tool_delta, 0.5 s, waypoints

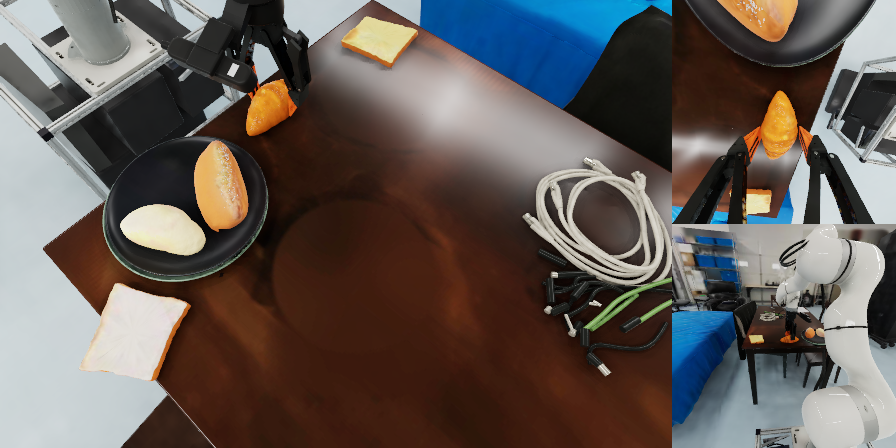R -114 613 566, -1 100 -1, -88 0 47, 78. Camera 633, 0 89 46, 100 0 0

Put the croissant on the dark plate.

R507503467500499500445
